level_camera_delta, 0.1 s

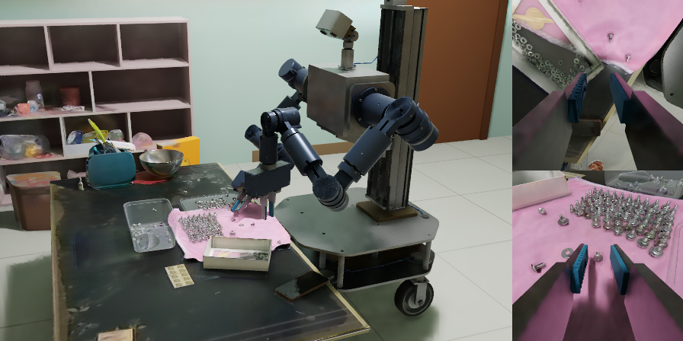R -71 812 1806, -51 54 -67, -78 3 63, 24. L 37 716 1554, 0 100 0, 72 0 69, 25. Camera 848, 0 34 94, 100 0 0

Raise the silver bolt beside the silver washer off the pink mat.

R501502501495499504499 L501500501500497500501
